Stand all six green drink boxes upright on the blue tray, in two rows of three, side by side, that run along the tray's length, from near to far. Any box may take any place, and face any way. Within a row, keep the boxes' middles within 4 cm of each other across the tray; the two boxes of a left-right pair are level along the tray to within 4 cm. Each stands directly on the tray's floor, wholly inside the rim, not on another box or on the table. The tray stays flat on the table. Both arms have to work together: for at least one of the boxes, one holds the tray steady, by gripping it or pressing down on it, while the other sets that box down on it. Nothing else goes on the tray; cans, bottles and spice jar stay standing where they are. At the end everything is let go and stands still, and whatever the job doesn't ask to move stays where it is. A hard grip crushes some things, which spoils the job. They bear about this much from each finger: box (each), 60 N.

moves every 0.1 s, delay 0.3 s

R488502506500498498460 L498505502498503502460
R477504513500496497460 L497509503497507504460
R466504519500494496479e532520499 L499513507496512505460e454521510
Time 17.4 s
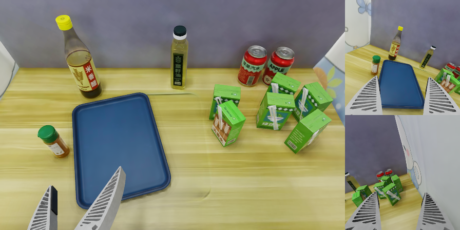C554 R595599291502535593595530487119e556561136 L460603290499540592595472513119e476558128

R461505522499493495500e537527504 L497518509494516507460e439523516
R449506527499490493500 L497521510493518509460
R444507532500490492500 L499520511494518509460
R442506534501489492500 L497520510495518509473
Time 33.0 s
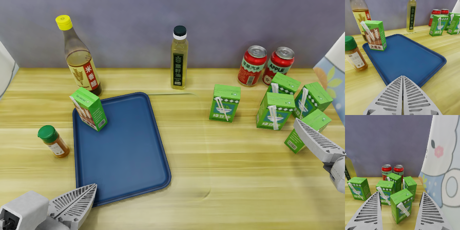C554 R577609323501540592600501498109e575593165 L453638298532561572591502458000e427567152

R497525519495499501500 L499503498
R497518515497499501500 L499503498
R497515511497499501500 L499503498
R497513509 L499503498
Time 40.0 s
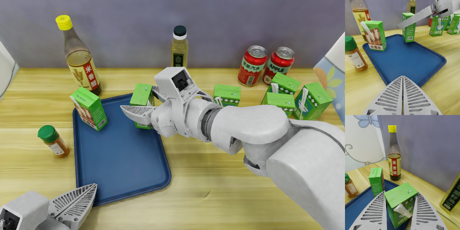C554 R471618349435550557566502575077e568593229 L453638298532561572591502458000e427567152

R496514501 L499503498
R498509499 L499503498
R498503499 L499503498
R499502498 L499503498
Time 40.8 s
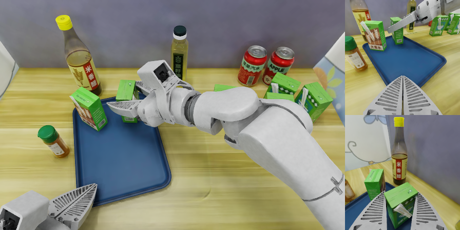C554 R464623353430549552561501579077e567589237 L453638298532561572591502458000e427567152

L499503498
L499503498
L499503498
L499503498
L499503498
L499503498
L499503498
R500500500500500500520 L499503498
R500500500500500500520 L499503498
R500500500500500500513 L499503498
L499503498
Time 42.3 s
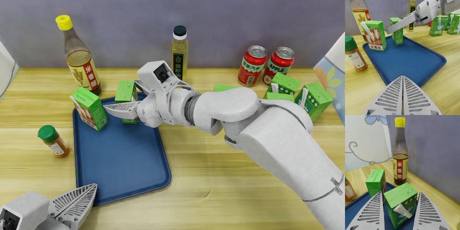C554 R464623352430549552560502580095e568590236 L453638298532561572591502458000e427567152

R513477490503500504500 L499503498
R522470487503502505500 L499503498
R527467484504503505500 L499503498
R542479486503511503500 L499503498
R556492490501518501500 L499503498
R560503490499521500500 L499503498
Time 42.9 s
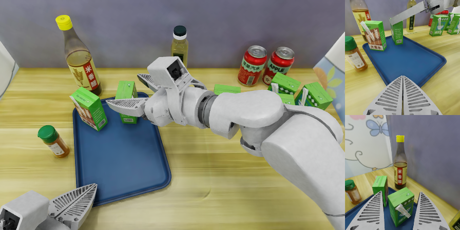C554 R471610347428541556561501579095e572594229 L453638298532561572591502458000e427567152

R560506491499522500500 L499503498
R558507492499522500500 L499503498
R558506492499522500500 L499503498
R558506492499523500500 L499503498
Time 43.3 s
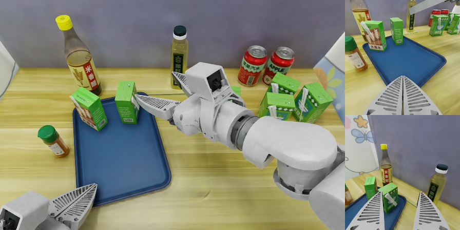C554 R493607345445539574581501559095e573599212 L453638298532561572591502458000e427567152

R559505492499523501500 L499503498
R551504493499520501500 L499503498
R545503495499517500500 L499503498
R533501497500512500500 L499503498
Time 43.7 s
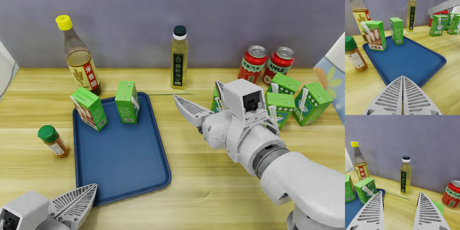C554 R516608342471539587595501531095e568599196 L453638298532561572591502458000e427567152

R524500498500509500500 L499503498
R514500499500505500500 L499503498
R506499500 L499503498
R504499501 L499503498
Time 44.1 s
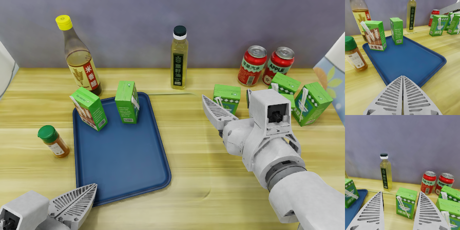C554 R530609341487540591599501514095e564597188 L453638298532561572591502458000e427567152

R504499501 L499503498
R504499501 L499503498
R503499501 L499503498
R502500501 L499503498
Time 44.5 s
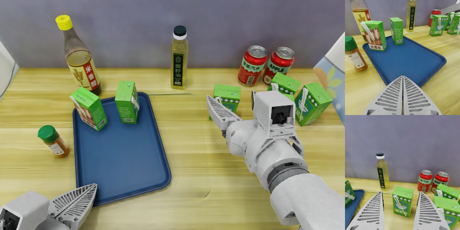C554 R531609341488540591599501513095e563597187 L453638298532561572591502458000e427567152

L499503498
L499503498
L499503498
L499503498
L499503498
L499503498
L499503498
R500504503499500500508 L499503498
R499508507498500500508 L499503498
R496518515496500500505 L499503498
R494527520494499500500 L499503498
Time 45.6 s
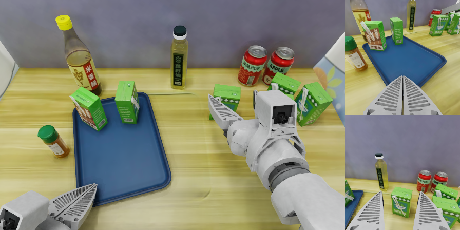C554 R532610342489540591599501512100e562597189 L453638298532561572591502458000e427567152

R493524518495499500500 L499503498
R494517514496499500500 L499503498
R494513510 L499503498
R495511509498499500500 L499503498
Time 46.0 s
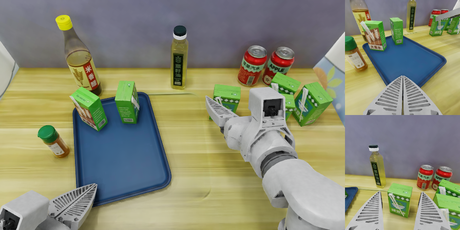C554 R531620348490546588599501511102e560597194 L453638298532561572591502458000e427567152

R495507506e505502511 L499503498
R495503504e506502509 L499503498
R499500503 L499503498
R496499501 L499503498
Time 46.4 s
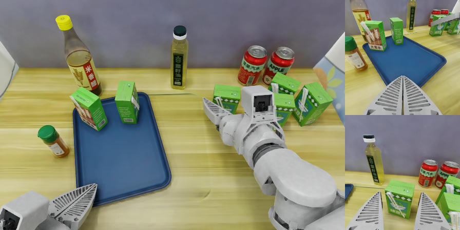C554 R530624351489549587599502512102e560597198 L453638298532561572591502458000e427567152

R496499500 L499503498
R496499500 L499503498
R496499500 L499503498
R496499500 L499503498
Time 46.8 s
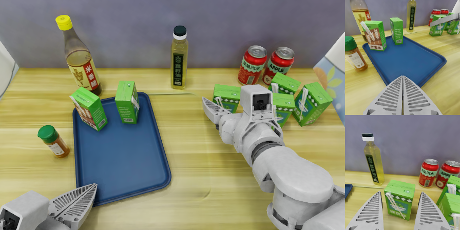C554 R531624352489549587599501512102e561597199 L453638298532561572591502458000e427567152

R497499499 L499503498
R499499500 L499503498
L499503498
L499503498
L499503498
L499503498
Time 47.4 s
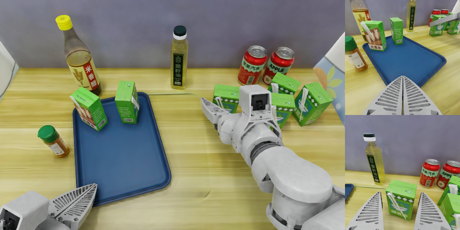C554 R530624352489548587599501512102e561597200 L453638298532561572591502458000e427567152

L499503498
L499503498
R500500500499500500494 L499503498
R500500500499500500494 L499503498
R500500500500500500488 L499503498
R501501500500500500488 L499503498
R501501499500500500488 L499503498
R500501499499500500488 L499503498
R500501499499500500488 L499503498
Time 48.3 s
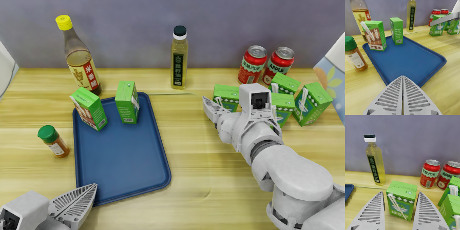C554 R530624352489549587599501512084e561597200 L453638298532561572591502458000e427567152

R500500500500500500488 L499503498
R500499501500500500488 L499503498
R500499501500500500488 L499503498
R500500500500500500488 L499503498
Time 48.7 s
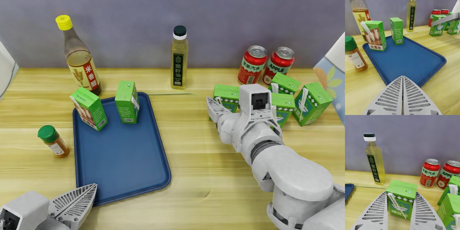C554 R530624351489549586599501512067e561597200 L453638298532561572591502458000e427567152

R500500500500500500494 L499503498
R500500500500500500494 L499503498
R499495500500500500494 L499503498
R499490500500500500504 L499503498
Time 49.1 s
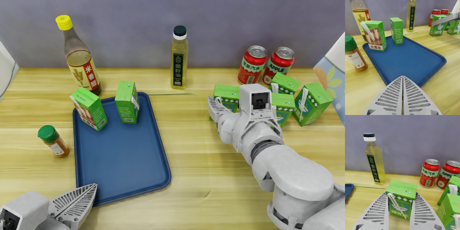C554 R530624351489549586599501512065e561597200 L453638298532561572591502458000e427567152

R500479501 L499503498
R500472501 L499503498
R500479501 L499503498
R499491501 L499503498
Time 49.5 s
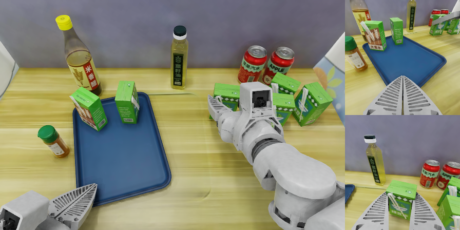C554 R530621351489550586599501512065e560597201 L453638298532561572591502458000e427567152

R500498500 L499503498
L499503498
L499503498
L499503498
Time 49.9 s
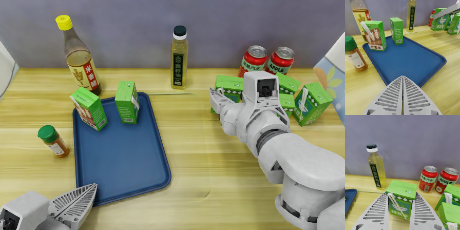C554 R529616351488549586599501513065e559596202 L453638298532561572591502458000e427567152

L499503498
L499503498
L499503498
L499503498
L499503498
L499503498
L499503498
R488500495500498500500 L499503498
R477500490500495500500 L499503498
R457501481500490500500 L499503498
R443503473500487500500 L499503498
R436504470499485501500 L499503498
R437504471499485501500 L499503498
R436503471500486500500 L499503498
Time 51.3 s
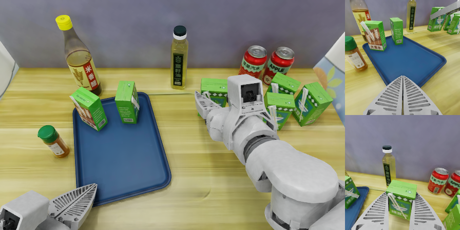C554 R511615344476549584596501526064e559597201 L453638298532561572591502458000e427567152

R436502472500486500500 L499503498
R436501475500485500500e500500511 L499503498
R435500477500485500500e499499516 L499503498
R434500484500484500500 L499503498
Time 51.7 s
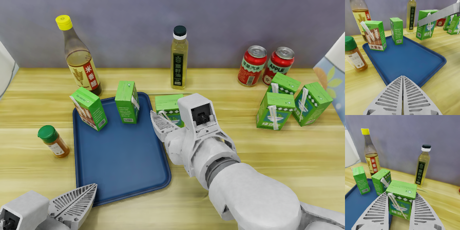C554 R485616332460549577589501545064e559597201 L453638298532561572591502458000e427567152

R432500491500484501500 L499503498
R443501497500487501500 L499503498
R453503498500489501500 L499503498
R472509500500493501500 L499503498
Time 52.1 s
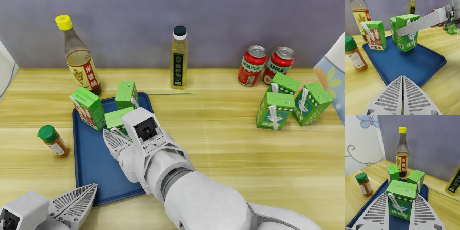C554 R461617325446550568579501562064e558596207 L453638298532561572591502458000e427567152

R485514500500497501500 L499503498
R495514500 L499503498
R497510498e507502503 L499503498
R499506498e506502503 L499503498
